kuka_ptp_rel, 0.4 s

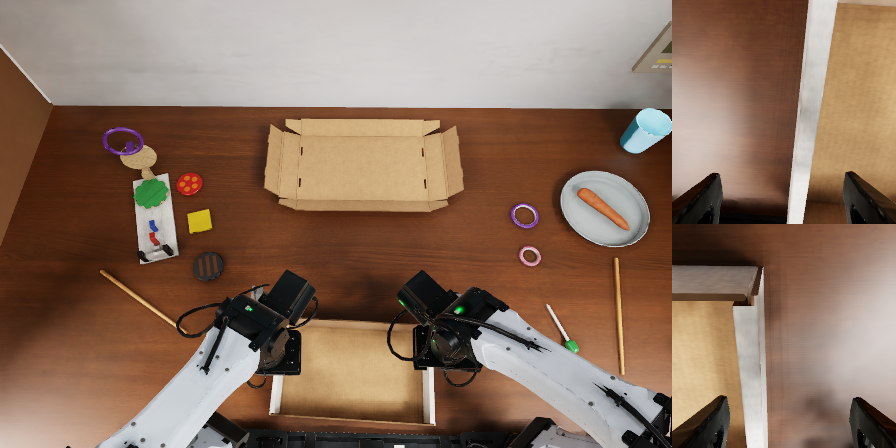R joints 41 83 47 -59 1 43, 157 -119 65, -4 -6 -100, -3 -100 6, 60. L joints -28 70 41 -64 -4 -31, 145 180 79, -3 7 -100, 3 -100 -7, 59. Camera 42 55 868, 42 2 -91, 2 -100 -1

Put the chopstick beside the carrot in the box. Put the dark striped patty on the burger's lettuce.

R: PTP_REL {A1 -7.06, A2 0.74, A3 8.83, A4 -8.33, A5 -0.04, A6 -5.86}
R: GRIP(55.9)
L: PTP_REL {A1 4.60, A2 -2.64, A3 3.71, A4 -2.84, A5 -2.58, A6 2.98}
L: GRIP(64.9)
